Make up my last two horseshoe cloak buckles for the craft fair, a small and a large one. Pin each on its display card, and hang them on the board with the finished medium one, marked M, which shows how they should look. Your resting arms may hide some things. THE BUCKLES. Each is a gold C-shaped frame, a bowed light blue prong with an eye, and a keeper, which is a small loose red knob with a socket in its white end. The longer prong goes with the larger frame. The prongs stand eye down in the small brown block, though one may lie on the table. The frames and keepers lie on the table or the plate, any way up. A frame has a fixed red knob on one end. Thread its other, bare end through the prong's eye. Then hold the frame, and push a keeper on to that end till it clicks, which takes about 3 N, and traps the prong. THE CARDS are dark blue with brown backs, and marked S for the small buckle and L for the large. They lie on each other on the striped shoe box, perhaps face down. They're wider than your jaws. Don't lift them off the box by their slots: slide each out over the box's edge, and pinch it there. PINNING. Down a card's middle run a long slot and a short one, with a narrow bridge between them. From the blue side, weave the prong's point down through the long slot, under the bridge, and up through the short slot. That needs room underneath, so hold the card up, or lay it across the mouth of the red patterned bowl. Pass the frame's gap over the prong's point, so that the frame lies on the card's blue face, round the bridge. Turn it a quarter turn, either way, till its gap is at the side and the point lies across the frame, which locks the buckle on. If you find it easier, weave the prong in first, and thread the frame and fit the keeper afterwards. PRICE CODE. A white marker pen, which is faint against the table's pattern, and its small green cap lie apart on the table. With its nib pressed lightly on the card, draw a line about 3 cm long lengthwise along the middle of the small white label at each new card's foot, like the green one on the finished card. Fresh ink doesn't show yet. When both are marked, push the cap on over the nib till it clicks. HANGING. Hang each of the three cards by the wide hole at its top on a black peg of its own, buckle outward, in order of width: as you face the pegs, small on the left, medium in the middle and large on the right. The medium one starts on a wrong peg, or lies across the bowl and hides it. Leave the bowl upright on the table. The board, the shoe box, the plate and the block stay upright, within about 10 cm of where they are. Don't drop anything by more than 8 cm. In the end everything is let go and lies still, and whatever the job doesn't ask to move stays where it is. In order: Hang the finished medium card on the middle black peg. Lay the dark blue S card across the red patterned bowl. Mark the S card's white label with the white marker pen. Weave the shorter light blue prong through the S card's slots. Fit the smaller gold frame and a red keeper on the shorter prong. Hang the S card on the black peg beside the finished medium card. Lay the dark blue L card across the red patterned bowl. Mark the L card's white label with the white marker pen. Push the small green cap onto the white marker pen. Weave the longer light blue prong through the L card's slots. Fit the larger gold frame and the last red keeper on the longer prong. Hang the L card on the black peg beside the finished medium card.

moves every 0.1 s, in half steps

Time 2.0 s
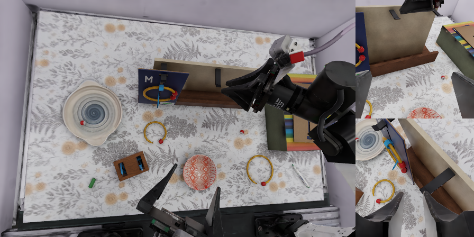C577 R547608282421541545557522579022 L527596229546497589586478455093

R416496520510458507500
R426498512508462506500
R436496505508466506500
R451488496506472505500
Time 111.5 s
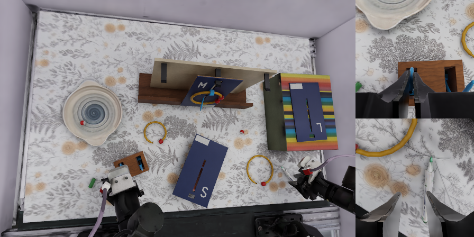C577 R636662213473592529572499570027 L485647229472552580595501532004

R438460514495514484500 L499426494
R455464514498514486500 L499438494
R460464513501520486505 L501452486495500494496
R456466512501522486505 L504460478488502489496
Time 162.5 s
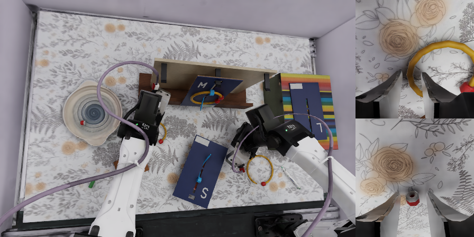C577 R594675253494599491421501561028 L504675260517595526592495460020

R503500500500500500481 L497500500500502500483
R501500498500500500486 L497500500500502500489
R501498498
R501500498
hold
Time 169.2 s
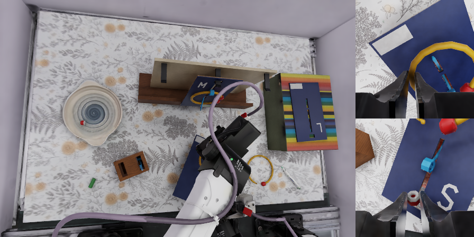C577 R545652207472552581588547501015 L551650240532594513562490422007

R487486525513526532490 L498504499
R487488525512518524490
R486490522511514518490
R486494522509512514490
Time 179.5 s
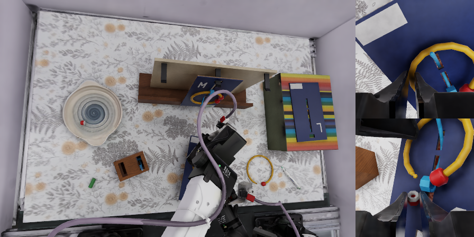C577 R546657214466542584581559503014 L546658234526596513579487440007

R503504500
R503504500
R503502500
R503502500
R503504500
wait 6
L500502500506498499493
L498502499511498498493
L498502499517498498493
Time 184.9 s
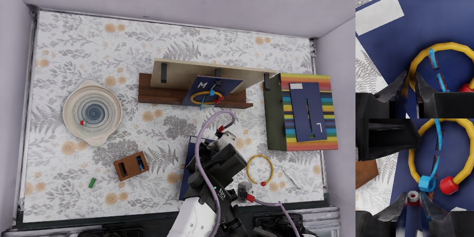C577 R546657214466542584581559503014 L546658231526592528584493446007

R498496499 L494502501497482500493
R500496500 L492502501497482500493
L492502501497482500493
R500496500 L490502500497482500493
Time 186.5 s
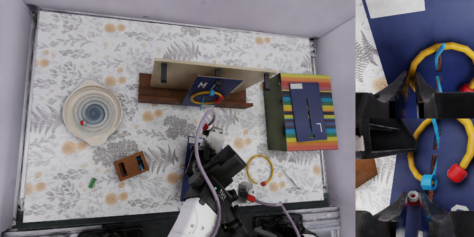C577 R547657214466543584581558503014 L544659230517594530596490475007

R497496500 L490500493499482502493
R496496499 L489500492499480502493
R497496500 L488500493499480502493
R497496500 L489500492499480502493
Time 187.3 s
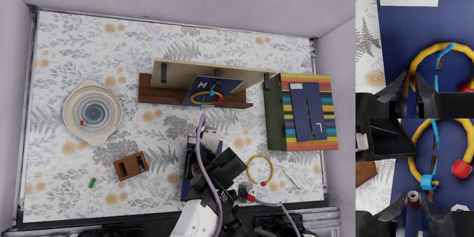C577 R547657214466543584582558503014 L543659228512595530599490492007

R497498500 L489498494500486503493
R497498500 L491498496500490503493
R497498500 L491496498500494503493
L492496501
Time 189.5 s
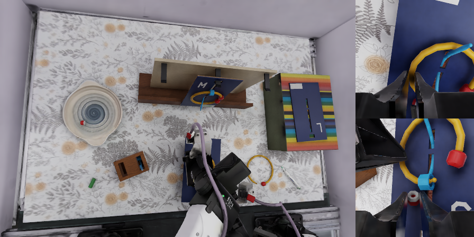C577 R547657214466543584582558503014 L540657226500595532598495517007

L506510495496474502493
L508512493496474502493
L508512493496474502493
L508512493496474502493
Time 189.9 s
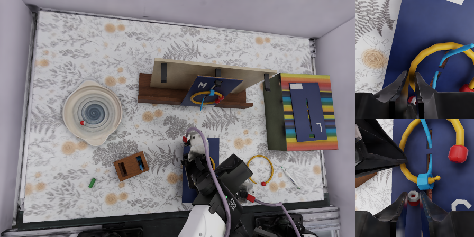C577 R547657214466543584582558503014 L540657225496595531596495528007

L508512493496474502493
L506512492496472502493
L506510492496472502493
L506512492496474502493
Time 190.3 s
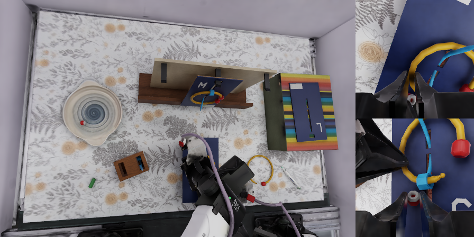C577 R547657214466543584582558503014 L541657224493595530592495538007

L508512493496474502493
L508512493496474502493
L509510494496474502493
L508510496496480502493
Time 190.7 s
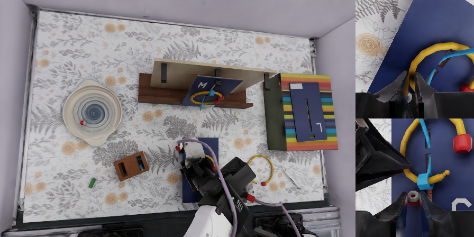C577 R547657214466543584582558503014 L541657223489595528587495550007

L506510499498486503493
L506510502498492503493
L506512502
L506512502
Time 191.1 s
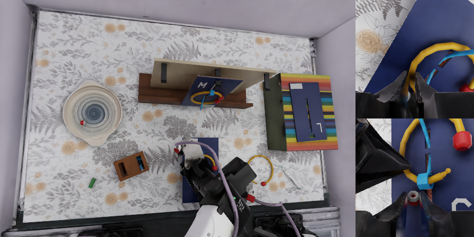C577 R547657214466543584582558503014 L541657223488596527584496553007

L506512502
L506510502
L503506502
L499504502
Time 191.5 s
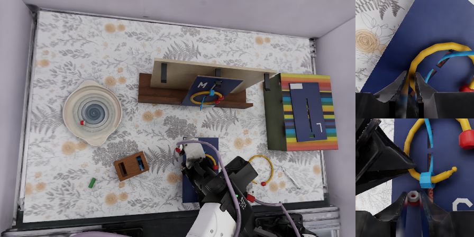C577 R547657214466543584582558503014 L542658223487596526584496554007

L497504500
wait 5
R500500500
L500502497500496500493
L501502496500490500493
L499502494498486499493
L500502493498482499493
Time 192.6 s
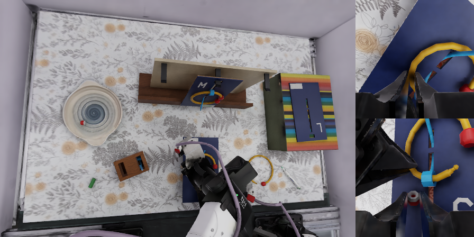C577 R546657214466543584581558503014 L542658223486596526582496557007

L499500492497482500493
L498500489497480500493
L498498489497480500493
L498498489497480500493
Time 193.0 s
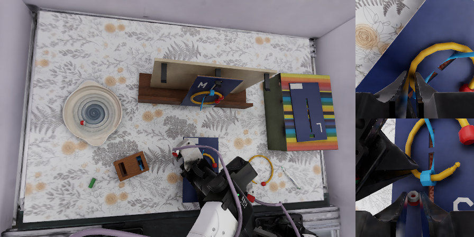C577 R546657214466543584581558503014 L542659222484596525577496564007

L498498489497480500493
L498498489497480500493
L498498489497478500493
L498498489497478500493
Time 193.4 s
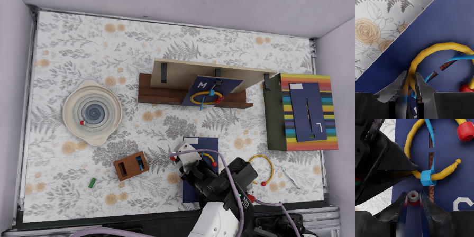C577 R546657214466543584581558503014 L542659222482596523571496570007

L498498489497478500493
L498498489496478499493
L498498489496480499493
L498498489496480499493
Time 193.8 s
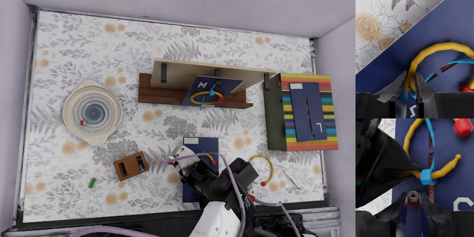C577 R546657214466543584581558503014 L542659221480596522564496577007

L498500486494480501493
L499500484494478501493
L498500486494484501493
L500498487493488500493
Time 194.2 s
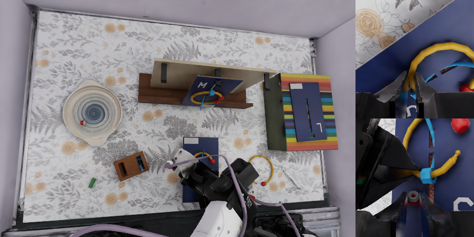C577 R546657214466543584581558503014 L542659221478595520558496581007

L498498489493494500493
L498498489493496500493
L498500486493496500493
L500500487493496500493
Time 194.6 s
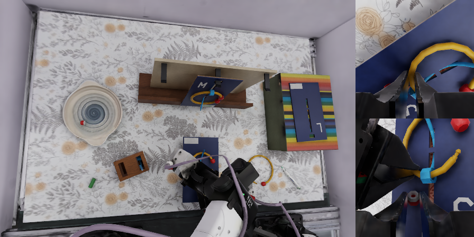C577 R546657214466543584581558503014 L542659221478596519557496582007

L498500489494498501493
L497500490
L498500493
L498500496
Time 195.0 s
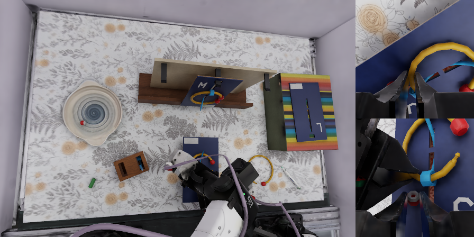C577 R546657214466543584581558503014 L542658220478596517556498583007

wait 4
R500494500
R500488500
R512470491500498497490
R521454481
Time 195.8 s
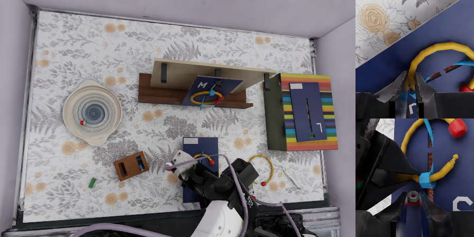C577 R548657214467544584582557503014 L542659219478596517556498583007

R529448474506488485490
R524446471514480478490
R520460473518472469490
R522476477521468461490
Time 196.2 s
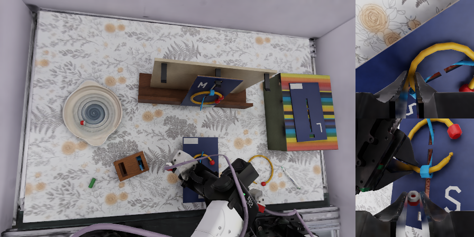C577 R551651210463544582586549513014 L542659219478596517556498583007

R523484479522468457490 L500494500
R520484480522466457490 L500488500
R511482481522464457490 L500482500
R509482484521464458490 L497480500
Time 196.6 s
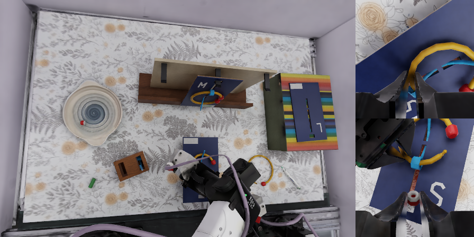C577 R555651207460545580591529530014 L543657220478596517556498583007

R507484488521462458490 L494480498
R504484488521462458490 L494482498500504500493
R501484488521462458490 L493486500500510500493
R499482492520462460490 L493488502500516500493
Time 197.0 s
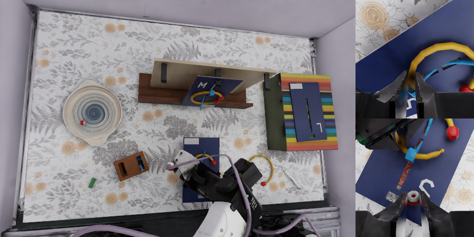C577 R557652206457548576589506546014 L543656220478596517557499582007

R495480494520462460490 L492488504501520498493
R492474497519462461490 L494488505501522498493
R487470500519462464490 L495488506502524497493
R482464501518462466490 L496488509505526496493
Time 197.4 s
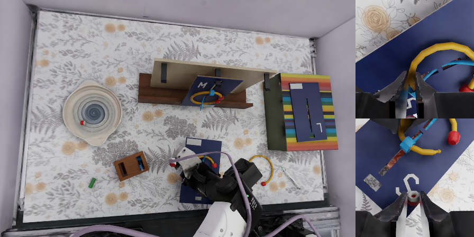C577 R559654205456554572578483561014 L542656219478596517565501576007

R476460505518462469490 L497488510506526495493
R475460507518462469490 L494486511506524495493
R478464509518462466490 L492486511506524495493
R480468513518462466490 L490486510506524495493
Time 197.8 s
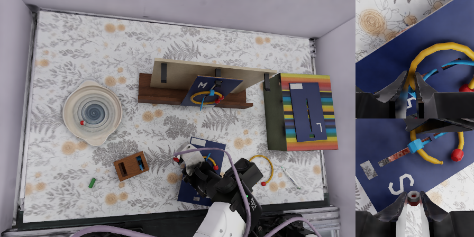C577 R558653204454558567560466572014 L543656219481596519574501568007

R479468515518462466490 L489486512506524495493
R478468516518462466490 L489486512506524495493
R478466516518462466490 L490492513506520495493
R479466519517460468490 L493496512506516492493
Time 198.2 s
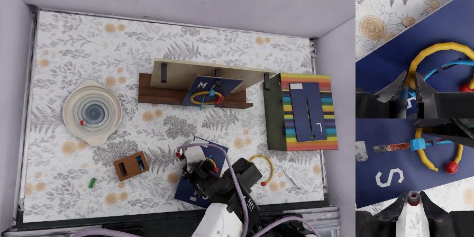C577 R559654206454564562538451578014 L542656220483596521581501559007

R480466520517460468490 L493502512506510492493
R482466521517460468490 L493504512506506489493
R479468522517460468490 L496504512505504486493
R481466523517460468490 L498506509505504486493
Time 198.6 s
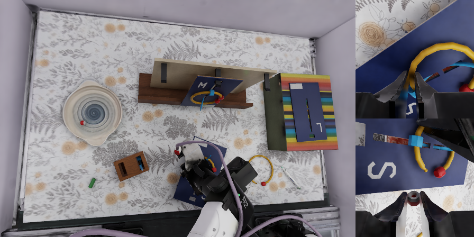C577 R559653208457569558513441580014 L541658220485596522582500557007

R481466526518460469490 L501500508504502488493
R483468527517460468490 L502498507504502488493
R483468527517460468490 L501498506503502490493
R484468528517460468490 L499498504503500492493
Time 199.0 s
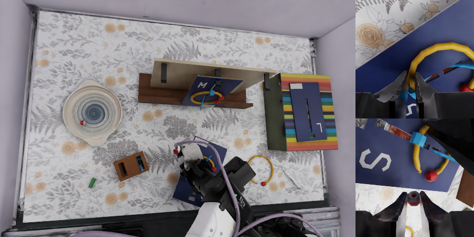C577 R560653211461574554487437577014 L541659221487597522583499556007

R485468531517458468490 L498496503503500492493
R486470532515458466490 L498496503502500494493
R484476525511470478490 L499496504502500494493
R480482517509480492490 L499496504
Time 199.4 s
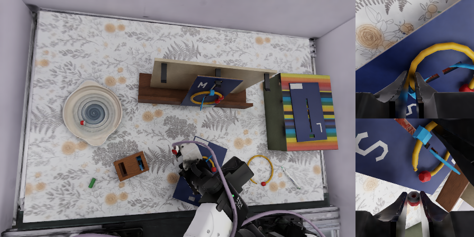C577 R561654214465578551464438570014 L541659221489597522583497556007

R477486511507488500490 L500496503
R478488509505492506490 L499496502
R478488509504496508490
R481494509504498508490
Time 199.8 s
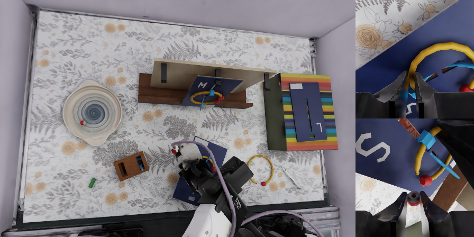C577 R560654214465579551460438568014 L541658221490597523583495556007

R481498509504498508490
R484498508502498507490
R484494508502498507490
R482486507503500510490
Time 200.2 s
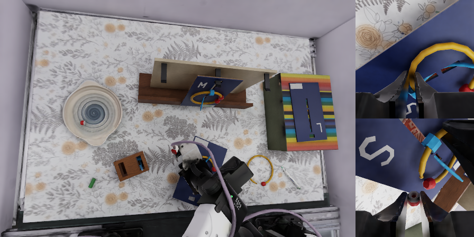C577 R560656214465579551459439568014 L541658221490597523583495556007

R484486508503500510490
R484486508503500510490
R484486508503500510490
R487488508502500507490
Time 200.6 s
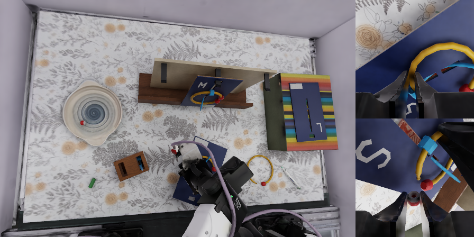C577 R559655214464578551460437567014 L541658221490597523583495556007

R491490506502500507490
R492492504
R493492502
R497494500
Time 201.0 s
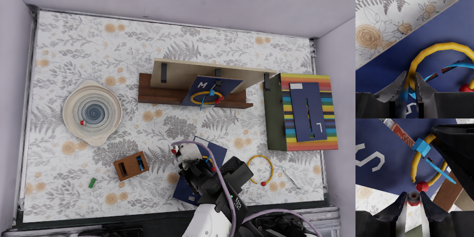C577 R558655215462577552462436567014 L541658221490597523583495556007

R500496500
hold
hold
hold
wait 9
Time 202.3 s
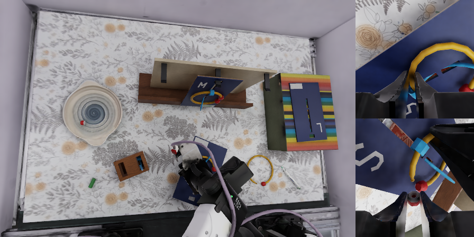C577 R558654215462577552462436567014 L541658221490597523583495556007

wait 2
R498504503
R498508506498500499490
R497512508
R494516508496500499490
R490518507
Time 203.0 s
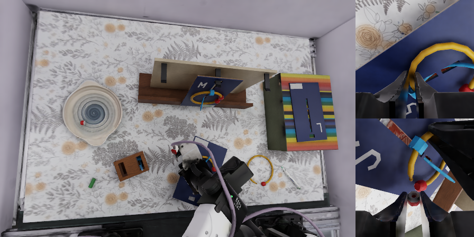C577 R559655216462577551462436567014 L541658221490597523583495556007

R487522508
R485522506
R482518507
R484514505
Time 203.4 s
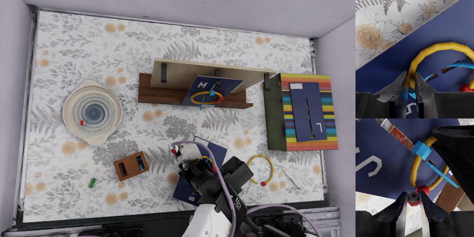C577 R558657217462578550462437568014 L541658221490597523583495556007

R486510505
R488508503
R490506503
R490506503
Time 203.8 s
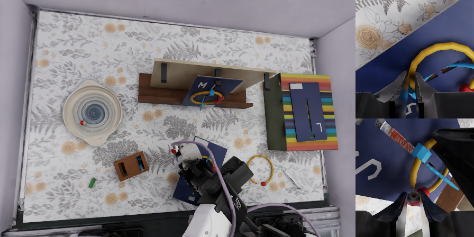C577 R557657217462578550462437568014 L541658221490597523583495556007

R490506503
R492506501
R492500501
R493496502
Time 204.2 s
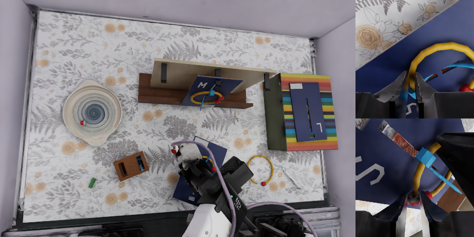C577 R557658217463578550461438568014 L541658221490597523583495556007

R494494501
R497496500
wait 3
R500500497
R500502497
R498502496
R498502493
R498502493
R496502495
R496502495
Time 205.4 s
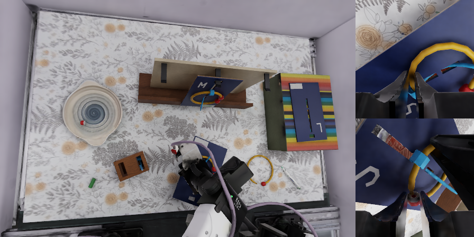C577 R556658217462578550462437568014 L541658221490597523583495556007

R496504495
R498504493
R498502493
R496502492
R494502491
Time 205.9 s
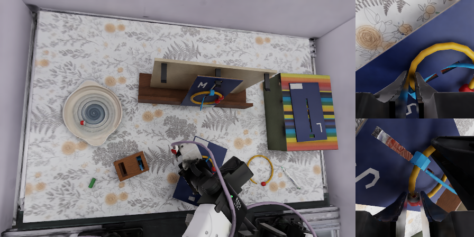C577 R556658217462578550462437568014 L541658221490597523583495556007

R494502491
R496500492
R498500493
R498498493
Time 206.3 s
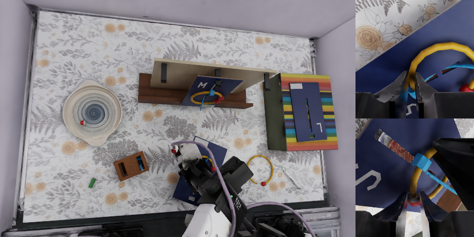C577 R555658217462578550462438568014 L541658221490597524583495556007

R499500494
hold
hold
hold
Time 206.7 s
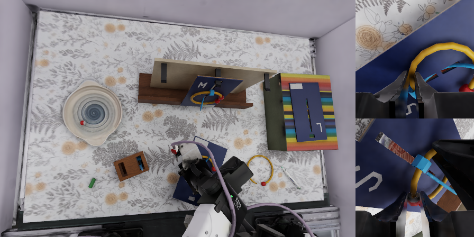C577 R555658217462578551462437568014 L541658221490597523583495556007

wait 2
R497500498
R495500496
R492500494
R490500493
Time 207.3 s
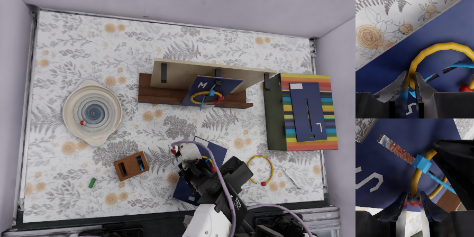C577 R555658216463578551462437568014 L541658221489597523583496556007

R489500492 L503500502
R488500493 L506500505
R486498492 L511500506
R484498491 L514500508
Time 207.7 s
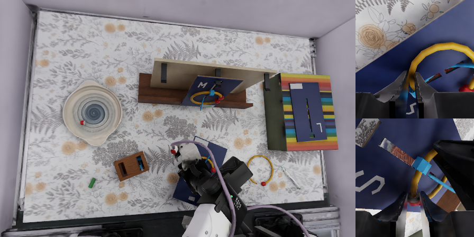C577 R554658216464578552462437568014 L540658220489597522583497555007

R486498492 L514500508
R488498493 L516498509
R489498494498496506490 L517498510
R489498494498496506490 L517498510
R489498494498496506490 L517500510
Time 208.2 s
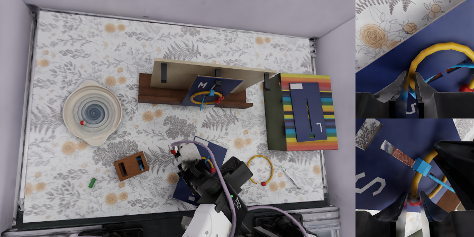C577 R554658215465578552462437568014 L540658220488597522583498555007

R490498497 L516500512
R492498497 L513500510
R494500498 L510502507
R494500498 L510502507
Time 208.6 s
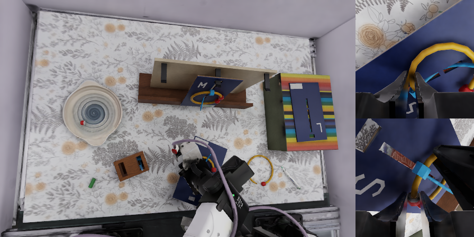C577 R553658215464577552462437568014 L541658221488597522583498555007

R494500498 L508502509
R494500498 L508502509
R496500499 L508500509
R496500499 L510500507
R496498499 L510498507
R496498499 L510498507
L510498507
R496498499 L508498509
L510498507
